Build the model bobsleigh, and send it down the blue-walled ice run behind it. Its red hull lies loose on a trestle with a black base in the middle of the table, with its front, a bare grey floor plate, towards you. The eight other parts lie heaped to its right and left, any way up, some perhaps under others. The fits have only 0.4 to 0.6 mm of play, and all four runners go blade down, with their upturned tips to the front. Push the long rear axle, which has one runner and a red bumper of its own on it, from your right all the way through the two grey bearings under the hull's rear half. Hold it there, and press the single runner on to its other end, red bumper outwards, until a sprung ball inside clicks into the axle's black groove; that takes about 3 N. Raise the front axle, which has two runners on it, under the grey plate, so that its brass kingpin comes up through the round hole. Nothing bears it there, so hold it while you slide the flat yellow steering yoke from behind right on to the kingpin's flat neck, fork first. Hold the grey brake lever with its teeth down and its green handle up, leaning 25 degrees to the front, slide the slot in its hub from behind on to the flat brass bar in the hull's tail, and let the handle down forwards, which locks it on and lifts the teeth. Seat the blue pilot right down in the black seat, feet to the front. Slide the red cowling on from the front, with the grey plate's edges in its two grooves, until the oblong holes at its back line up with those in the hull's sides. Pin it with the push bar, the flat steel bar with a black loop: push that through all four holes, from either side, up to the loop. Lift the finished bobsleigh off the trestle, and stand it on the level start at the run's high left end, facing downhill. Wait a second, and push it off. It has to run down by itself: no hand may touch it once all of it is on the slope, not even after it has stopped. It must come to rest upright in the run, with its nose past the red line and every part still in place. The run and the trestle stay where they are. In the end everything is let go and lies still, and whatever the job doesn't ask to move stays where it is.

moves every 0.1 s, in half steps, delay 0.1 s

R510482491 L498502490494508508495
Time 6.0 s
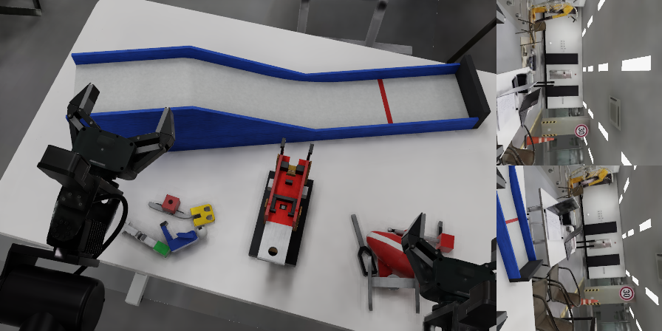C563 R575668315523504597597508476107e543654178 L460643353531478593595503469107e426655217

R521466483500496500500 L497504480485514516495
R543434465502494500500e569482453 L489502462476524528487e376466482
R557414454502492500500e593472441 L489502447468534537490e344448492
R555406446501480494500 L490504443466540545493
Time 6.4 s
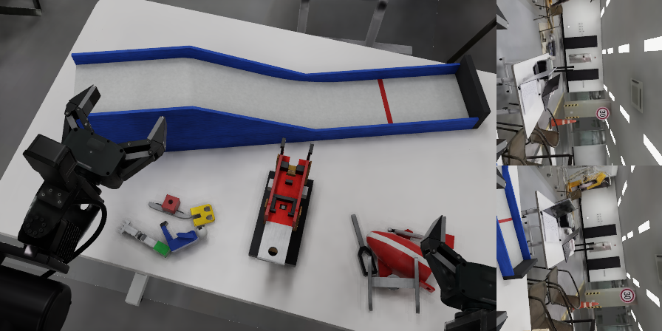C563 R581659311521503598597510479107e550652172 L459645348545497589589510455098e413652216

R548412441496470493500 L491508445465538543500
R534442443488458484486 L489512453467536543488
R515466449485448479486 L490516457469536544488
R508486455483446479476 L491522461470534546486
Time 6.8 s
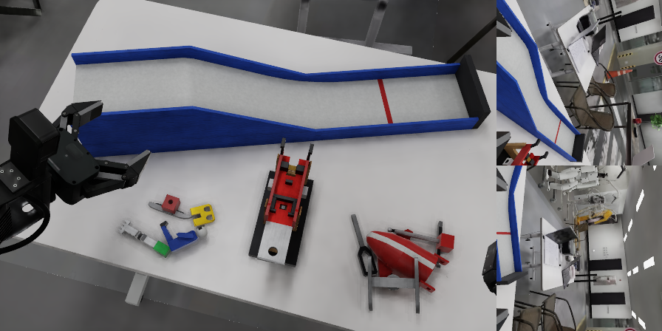C563 R587644300494507600600504506100e569642161 L458649337563536569568518429087e390640222

R508488457483446479484 L493524463470534546492
R506494457478448476487 L496530468472534546490
R506496457476450475494 L498538474474532545493
R497506464466464469500 L500552475474530547485
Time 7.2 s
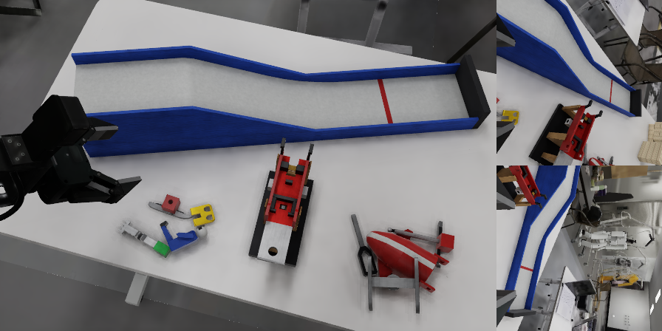C563 R586642291458524587589493545078e588628159 L457656329559569542542518411073e376626241

R493518469458476463500 L501560479475530549488
R479520472455482459492 L504564491480526544492
R478522476455490457492 L504564501487520540500
R474522477454492455487 L509552502490516529500
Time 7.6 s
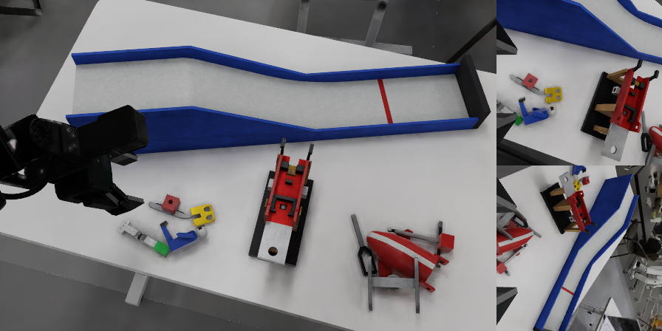C563 R584647285456560567579489561072e603610163 L457669325538590520519513403060e375613263

R474520477454490455492 L510538500493512520500
R458524489465484465493 L504520501496506511500
R481524496475494473500 L504506499
R502546489467502465500
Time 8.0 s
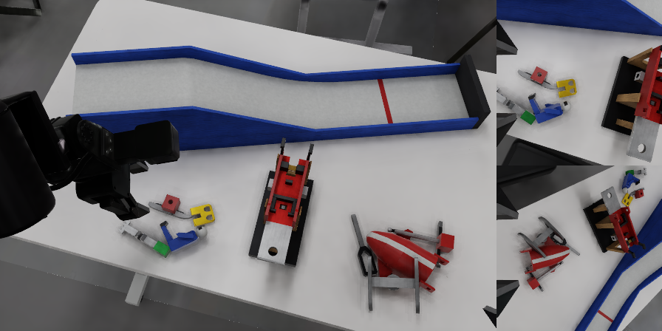C563 R576651282470584545571488569061e615582182 L458675325528595513511511401060e381613272

R472576505471500472500e474382677
R436600524480496486500e470466678
R441598520485500495500
R451578520489500496500
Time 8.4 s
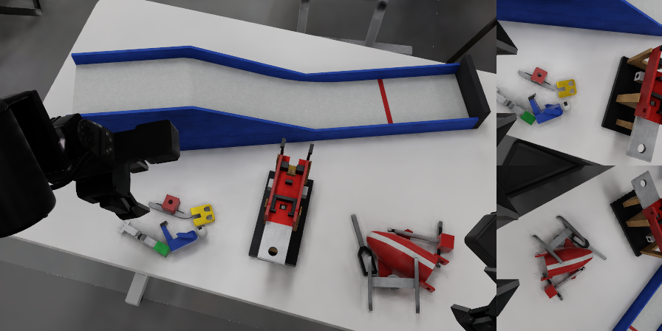C563 R571665285485594532571488569060e612557212 L458675325528595513511511401060e381613272

R467554516495500497500
R476540512
R489520505
R496508501
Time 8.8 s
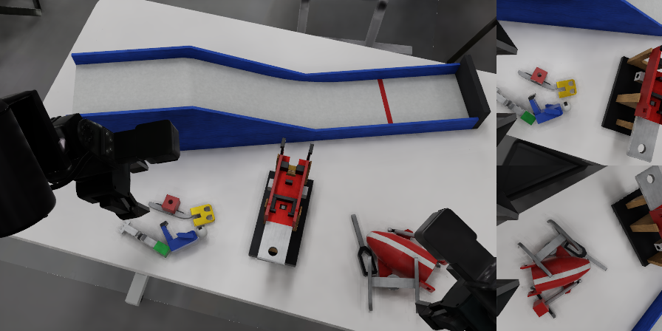C563 R565675288487595529571489570060e608560226 L458675325528595513511511401060e380613272

hold
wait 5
R490482502504500507500 L480494503502494491500
R481464505510500514500 L460486505504488483500
R463432509521500526495 L436488509505476476494
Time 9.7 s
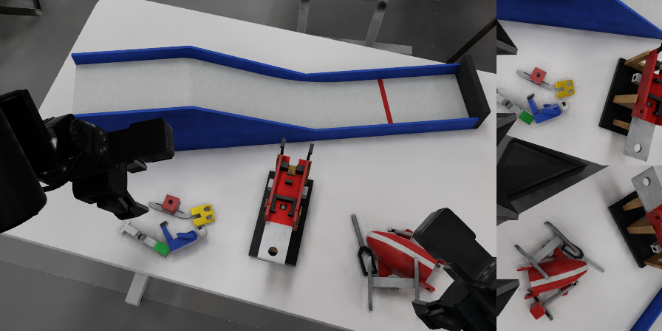C563 R563673288484594530571490570060e609561224 L456674326532594515514511402060e378611269

R472450505515498519495 L448492508504478481494
R468442504518500523500 L447496509504474481500
R476460502512500516500 L456494506504478483500
R464448504519500526494 L462516505500462484494e501558428
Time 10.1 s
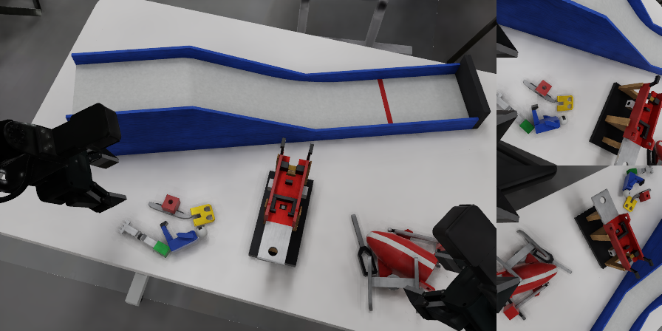C563 R557662290470586541572492569056e613562212 L447672328543587524531511405055e370608256

R447430509528498539494 L483532506501448479495e527604424
R438424507534500547500 L513546501498440482491
R438428507533498545500 L532552503495438487493
R437444503532498546494 L563558504492440492495
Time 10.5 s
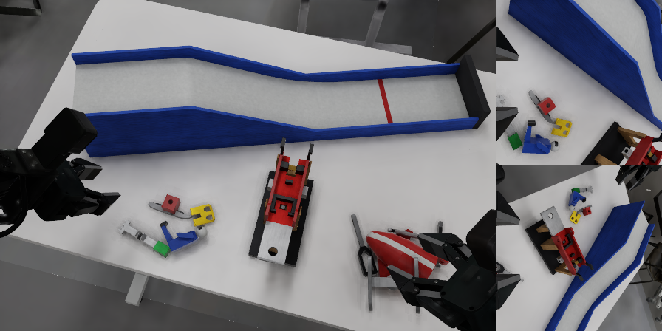C563 R546648293449564557573497569050e617570200 L444680329539583540565506424047e378626244

R437454505532498546494 L577568502489440496500
R449476500524500540500 L581560501491452496500e663602492
R459492500518500533500 L574552501491460498500e636562492
R469498499514498523500 L548540501492470500500
